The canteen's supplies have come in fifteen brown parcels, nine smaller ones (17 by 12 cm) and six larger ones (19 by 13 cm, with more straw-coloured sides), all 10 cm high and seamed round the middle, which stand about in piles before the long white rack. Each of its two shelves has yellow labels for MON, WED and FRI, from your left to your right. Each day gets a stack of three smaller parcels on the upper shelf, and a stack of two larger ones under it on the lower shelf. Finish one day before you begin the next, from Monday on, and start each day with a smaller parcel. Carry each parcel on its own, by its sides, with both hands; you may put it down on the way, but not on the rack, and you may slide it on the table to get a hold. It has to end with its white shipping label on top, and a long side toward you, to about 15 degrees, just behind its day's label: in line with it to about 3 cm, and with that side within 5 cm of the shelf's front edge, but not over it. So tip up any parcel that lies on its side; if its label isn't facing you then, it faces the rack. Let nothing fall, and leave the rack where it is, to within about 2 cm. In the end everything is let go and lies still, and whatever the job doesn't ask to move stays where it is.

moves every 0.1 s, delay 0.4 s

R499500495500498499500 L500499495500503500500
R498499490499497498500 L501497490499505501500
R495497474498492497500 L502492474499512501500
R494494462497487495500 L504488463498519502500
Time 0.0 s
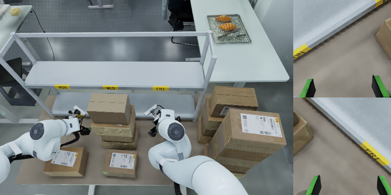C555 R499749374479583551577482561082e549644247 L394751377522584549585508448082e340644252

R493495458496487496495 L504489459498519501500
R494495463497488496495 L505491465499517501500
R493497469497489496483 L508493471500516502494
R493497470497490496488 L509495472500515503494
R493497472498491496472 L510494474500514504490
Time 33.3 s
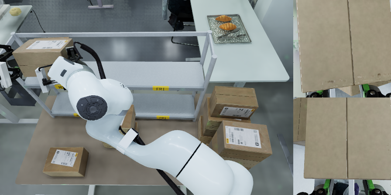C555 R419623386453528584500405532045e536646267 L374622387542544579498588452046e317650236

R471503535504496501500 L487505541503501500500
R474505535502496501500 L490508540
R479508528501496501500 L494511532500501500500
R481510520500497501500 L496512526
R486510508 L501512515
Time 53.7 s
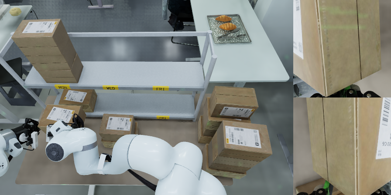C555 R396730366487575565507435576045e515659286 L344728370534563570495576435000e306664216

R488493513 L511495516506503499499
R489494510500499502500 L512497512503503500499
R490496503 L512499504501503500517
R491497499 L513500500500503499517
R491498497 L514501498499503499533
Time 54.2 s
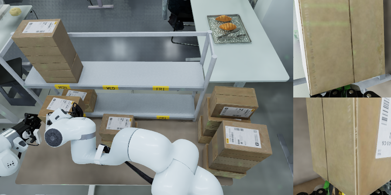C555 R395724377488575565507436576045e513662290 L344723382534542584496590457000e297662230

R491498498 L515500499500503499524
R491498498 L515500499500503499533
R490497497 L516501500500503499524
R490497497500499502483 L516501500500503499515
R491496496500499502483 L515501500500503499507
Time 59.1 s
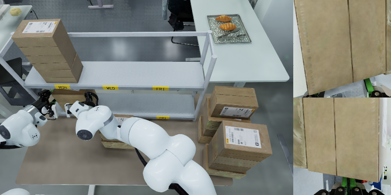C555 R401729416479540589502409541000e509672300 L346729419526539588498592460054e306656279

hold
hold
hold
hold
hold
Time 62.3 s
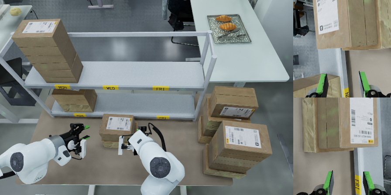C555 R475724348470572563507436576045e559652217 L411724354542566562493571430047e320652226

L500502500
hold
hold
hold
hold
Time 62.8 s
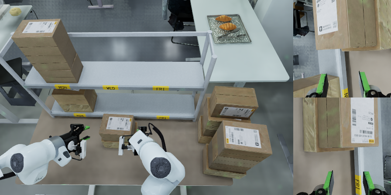C555 R475724347470572563507436576045e559652217 L411724354542566562494571430047e321652226

hold
R499506505 L501506505
R498512510 L503512510
R496525523 L507525521
R494533531 L510533528
R492535532 L511535530
R491530528 L512530527
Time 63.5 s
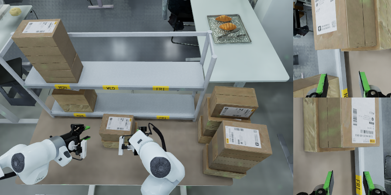C555 R475726348470572563507436577045e557651220 L411726355542566562494571429047e323651229

R490518518 L511517517
R490511512 L511510510
R485504505 L514503503
R482502503 L517501500
R483501502 L516500500
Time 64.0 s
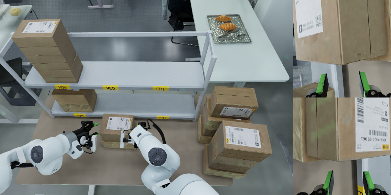C555 R473741362470572562507436577045e542645238 L416742367542566562494571429047e340644251

R488501502 L512499500
R489499499 L511497498
R491496498 L510495497
R491488498 L510487497
R491480498 L510479497
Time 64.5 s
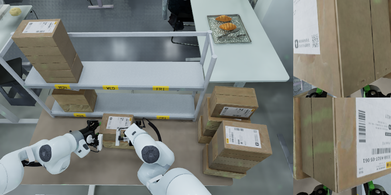C555 R467743365471572563507436576045e535645242 L422744369542566563494571430047e347644255

R491473499501498502500 L510473498500501500500
R491472498 L510472497
R491479498 L510478497
R490485498 L511484496
R490492497 L511492496
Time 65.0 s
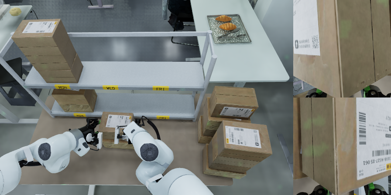C555 R467739365471572563507436577045e537645241 L422739370541566563494571430047e345644252

R490495498 L511495497
R491497497 L511497496
R491497497 L511497496
R490497497 L511497496
R490496497 L511496496
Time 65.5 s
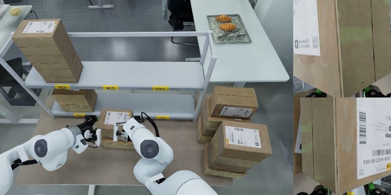C555 R467732366471572563507436576045e542645238 L421732370540567563494571429047e341644246

R490496497 L511496496
R490496497 L511496496
R490496497 L511496496
R490497497 L511496496
R490497497 L511496496
R490497497 L511496496
R490497497 L511496496
R490490498 L511490497500501499500
R490484498 L511484497
R489468500 L510468499500500500500
R489458500 L509457499500500501500
R489443502500497502500 L509442500500499501500
R489436501500497503500 L508435500500499501500
R488432503500497503500 L508431502500499501500
R488433503500497503500 L508432503499499502500
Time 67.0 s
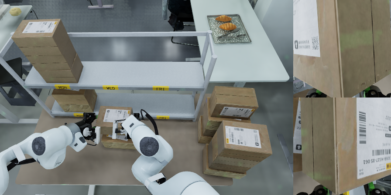C555 R466721367471572563507435576045e545645236 L421721371538567564494571430047e339645242

R489436511500497503500 L508436509499499501500
R489439516500497503500 L508439515499498501500
R488452529500497502500 L508452528500498501500
R488462539499496502500 L507461537500498502500
R488477553500496503500 L507475551500498502500
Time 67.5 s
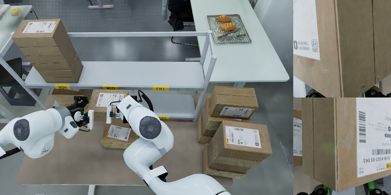C555 R466690370467570563507435576045e551646233 L421691374534567565494571430047e335646235

R486483560500497503500 L506482558500498502500
R486496561500497503500 L506494559
R486502557500497503500 L506501555500499501500
R488507542500498502500 L507506540
R489508531 L508508530
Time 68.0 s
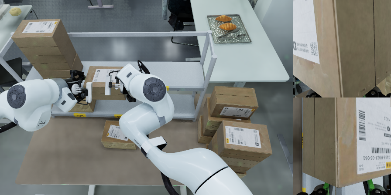C555 R466670390463570561505436576045e548644248 L420671393528569567495571429047e341644249

R489509516 L508509515
R490510511501498502500 L508508508
R491508504 L509506502
R492506501 L510504499
R492502499 L510500498
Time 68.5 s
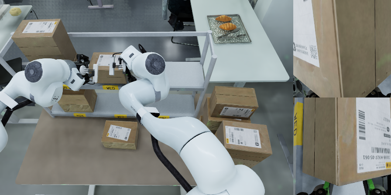C555 R465674414461569560505436577045e540645269 L420675417524570567495570429047e349645269

R492499499 L510498497
R495499498 L505498497
R500499498 L501498497
R503499498 L497498497
R507499499 L494498498
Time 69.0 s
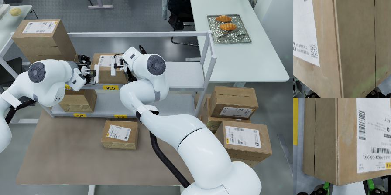C555 R465678416459569560504436577045e539646271 L420678420525570567495570429047e350645271

R508499500 L492498499
R509500500 L492499499
R505500500 L496499499
R502500500 L499499499
hold
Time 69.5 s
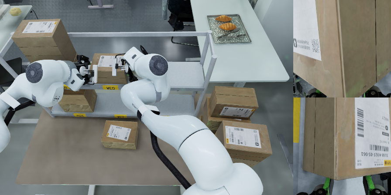C555 R466677416458568560504436576045e540646270 L418678419526569567495571429047e349645270

hold
hold
hold
hold
hold
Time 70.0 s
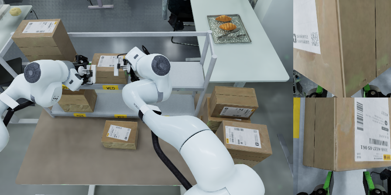C555 R467677416458568560504436576045e540646269 L417678419526569567495571429047e349645270

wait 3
R504499496500501500500 L495499493501498502500
R508499492 L492497487502498503500
R515499481498502499500 L486496472504497505500
R519500473497503499500 L483497464506496506500
R518502468497504498500 L485503461507495506500
R514505467498504498500 L490508464506496506500
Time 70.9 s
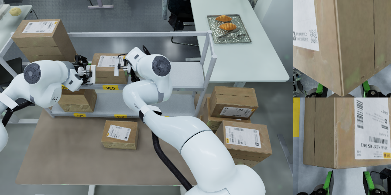C555 R469677414459568560505436576045e541645266 L415677417523569569495572430047e347645265

R509513466498504498500 L496518469505497504500
R508518464498504497500 L499522470506497502500
R505530458499504496500 L501537467506499500493
R502540455499504496500 L502547465506501498493
R501551455500504496500 L501556466503505495484
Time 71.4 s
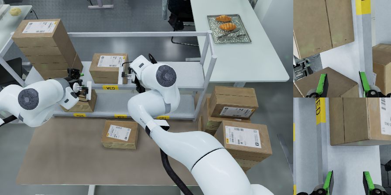C555 R476678400464572560508439579045e546644254 L409678400513564576492577437047e342644250

R502553459500503496500 L499557468502507494488
R501555461500503497500 L499556468498508493478e503503487
R501555461500503497500 L500555467496508492487
R501554461501502497500 L500551467491508493478
R500553461 L500549467488508493487
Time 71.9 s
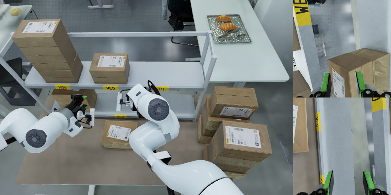C555 R476698378473576559508440580045e549645237 L409701382517558580493582443033e340646236

R501551463501501499500 L501545467484506495485
R502550464502501499500 L500542467482504496493
R503543467504500500500 L499533470482503498500
R504539469504499501500 L498528472483503498500
R503526479503499501500 L497519481489502499500
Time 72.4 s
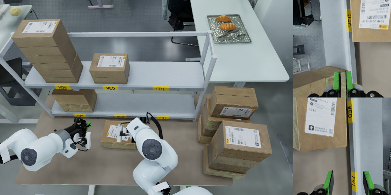C555 R476731354479577560508440580045e548649224 L409732363536568564495570429004e330647237

R501515488503500501500 L499512488493501499500
R500504497 L499504496
hold
R499498501 L500498502
R498498501 L499499502
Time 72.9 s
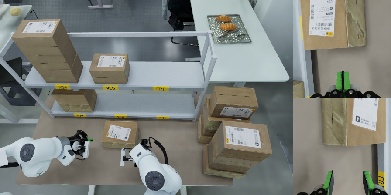C555 R477748341478574564507436577045e544652217 L407746350539581544493551414000e314650243

R499498501 L499499502
R499499500
hold
hold
hold
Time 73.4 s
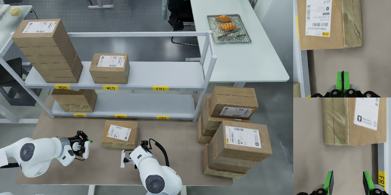C555 R477749341478573565508435576045e543652216 L408746350540581543493550413000e313650244

hold
R500505504 L501505503
R499509507 L502509506
R497516515 L504518511
R495520519 L506523514
R495522520 L507524514
R494520518 L507521513
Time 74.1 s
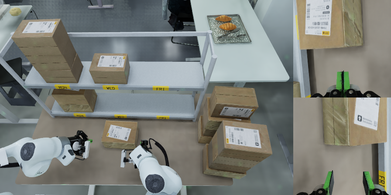C555 R477750341479574564507436576045e541652217 L407747351539581543493550413000e315649245

R495518515 L505518512
R495517514 L505519511
R495516514 L507517510
R494515513 L507516510
R492512510 L508512508
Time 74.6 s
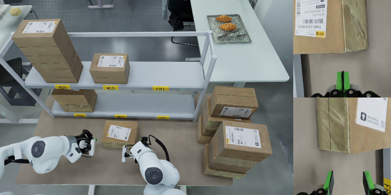C555 R476761351479574564507436576045e525649232 L410759358539581543493550413000e329645259

R491509508 L509510506
R487505504 L513505502
R484503503 L516502501
R484501501 L516499499
R486501502 L515500499
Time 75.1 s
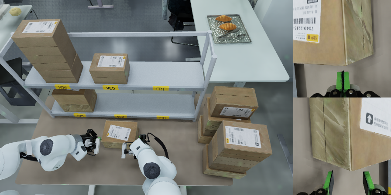C555 R474767356479574564507436576045e515651242 L413767362539581543493550413000e338645269

R488497499 L512497498
R489494498 L510494497
R490486499 L509487497
R490480500500497502500 L509480498501500500500
R490477503500496503500 L509476500501499501500
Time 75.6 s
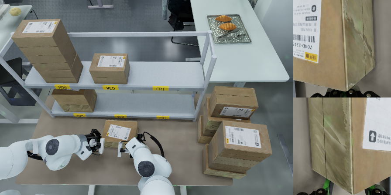C555 R469768358480574564508436576045e512652243 L418768362539581544493550413000e344645271

R490478506500495504500 L509476502502498501500
R490481507500496503500 L510480503503499500500
R489485505500496503500 L508485503504499500500
R489490502500497502500 L508491501
R490493501500497502500 L509492500
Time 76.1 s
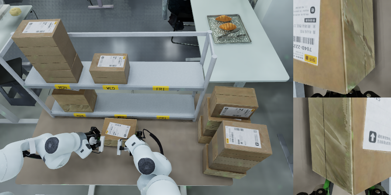C555 R469762360478574564507436576045e517650242 L418761363536582545494550414000e342644266

R490496499 L510495498
R490496498 L509495498
R490497498 L509496497
R490497498 L509496497
R490497498 L510496497
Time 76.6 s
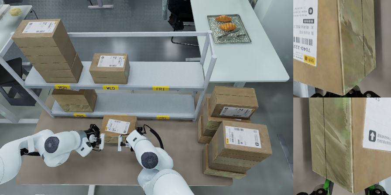C555 R469757363475574563505436577045e523648245 L418757366534581549495553415000e343644262

R490496498 L510496497
R490496498 L509496497
R490496498 L509496497
R490497498 L509496497
R490497498 L509496497
R490497498 L509496497
R490496498 L509496498
R490496498 L509496498
R490494499 L509493498501500499500
R490492499501498502500 L509491498
R489487504501497504500 L508486503503500500500
R488484508501495506500 L507483507505500501500
R487484513500494507500 L507482511507499501500
R487486514500493507500 L507484512507499501500
R487487514501494506500 L507488513507500500500
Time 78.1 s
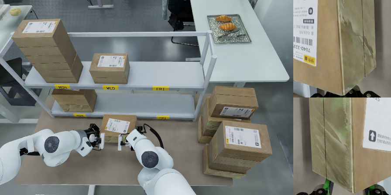C555 R469755364474573563505436576045e526647248 L418755366533580550496554416000e344644260

R487489512501495506500 L507490513506500500500
R488492511500496505500 L507493511505500500500
R488492511500496505500 L507492511505500500500
R488493512501496504500 L508493511505501499500
R488493511501497504500 L507494511505501499500
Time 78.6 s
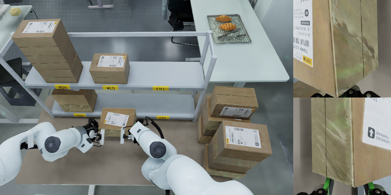C555 R468750371463570561505436576045e534645257 L417749373529575559496562422000e349644258

R488494513500497504500 L507495513506501499500
R488494515500497504500 L508494515506500500500
R489496519500497503500 L508496518506500500500
R489497519 L508497520506501500500
R489497523501499501500 L508499523506501500500
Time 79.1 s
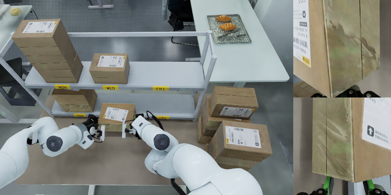C555 R467748378457568560506436576045e538645267 L416747381528571565496569427000e359645259

R490499525501500500500 L508501525505500500500
R491501529500501499500 L509502530
R491500532500501499500 L510502532502501500500
R491500534500501499500 L509500534
R492501533 L509502532
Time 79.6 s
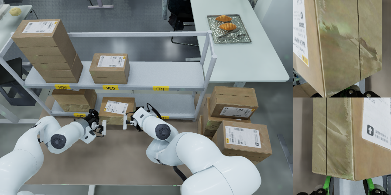C555 R466748390456567560506436576045e541648277 L415746392525564573496576435000e372649263

R492503526501500499500 L509506526
R492504522 L509508521500501499500
R491508512 L508512512
R492508509 L510511507
R492507503 L510509502
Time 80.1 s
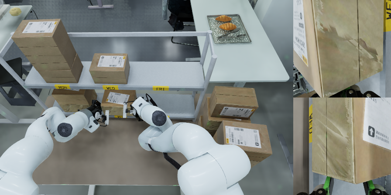C555 R467750408460569561506436576045e539652288 L416748411524562574496577437000e377654277

R491504500 L508507500
R492501498 L509503498
R492499498 L509501498
R497498498 L504500498
R501498498 L500500498
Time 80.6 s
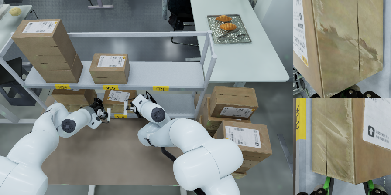C555 R467754413461569561505436576045e537656293 L416753415524563574496577436000e380658283

R505498498 L496500498
R507499498 L492501498
R507499498 L491501499
R506499498 L493502498e492496501
R503498498 L497502498e494497500
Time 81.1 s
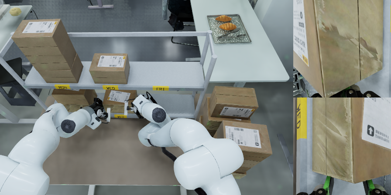C555 R468755412460569561506436576045e538656294 L416753415525562574496577437000e380658284

R501498499 L498503498
R499499499 L500502499
R499499499
L500502499
L500503499
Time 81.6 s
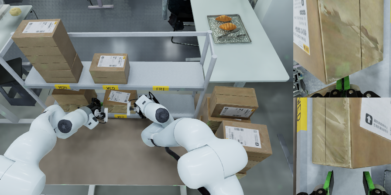C555 R471755412460569561505435576045e540655294 L413753415525562574496577437000e377657284

L500502499
hold
hold
hold
R505496497501501499500 L497498495499500501500
R510493494502501498500 L495495490
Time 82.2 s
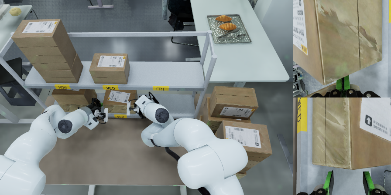C555 R471754412460568561506435576045e540655293 L413753415525562574496577436000e377657284

R518487488503502497500 L492490481
R523484486504503497500 L491488475499500502500
R527481484505503496500 L494488472
R526481482505503496500 L498487473499501501500
R525481483504503496500 L501487477
R524481484503503497500 L502488478499502500500
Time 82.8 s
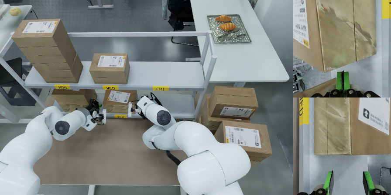C555 R476750409463567564505433574045e540652287 L411750410525563574495577436000e374654280

R522482486502503497500 L507489481
R522484487502503496500 L509491482499502500500
R523480484501503496500 L514488481500503499500
R527475482500503496500 L519485479500504498500
R535466478499503495500 L530483476500504497500
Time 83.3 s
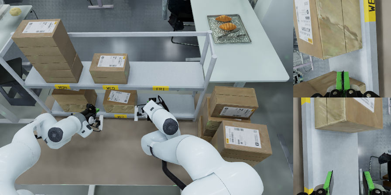C555 R489740400471564571505427568045e540646269 L411744398526564572493576435000e367648267

R537462475498504495500 L537481474499505496500
R539457474495503495500 L545478472499507495500
R540454474493503496500 L548477472499507494500
R540451476491501498500 L551478474499507494514
R539453478490500499500 L551478474499507495508
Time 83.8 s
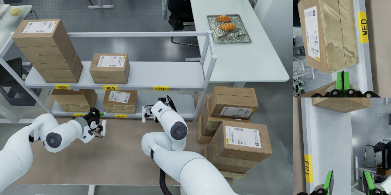C555 R503725391480565573503426567045e540644246 L423736386534563570491576436000e361646259

R540454479489500500500 L552476475499507495511
R542453478489500500500 L554476474498508495500
R542455475489498502500 L556476474497507495513
R543457474490498503500 L558476475497506496508
R545463474491498505500 L559475476497505497513
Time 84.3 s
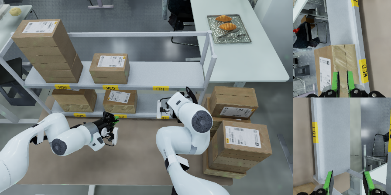C555 R524701377486575564503435576045e540651219 L449723370550559564491576436010e354644255

R545466472491498505500 L557475477497504497506
R544473472492498506500 L554478477496504498511
R542476474493498506500 L551479479497503499506
R544483473494498507500e516498503 L552478479498503500510
R548484470495498507500e518499503 L555476477498502499505
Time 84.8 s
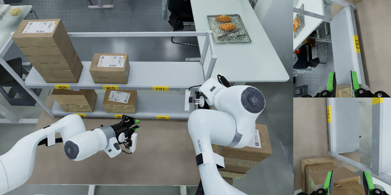C555 R548679363480584550506450586045e543653214 L479709355562557555490574434026e353644260

R551489466495498508500 L558476476498501499508
R551492464495498509500 L558476475499501499500
R553498463496498509500 L558475474500501499506
R554501462498498509500 L557475473501500500500
R552504461499497509500 L556476473503499500500
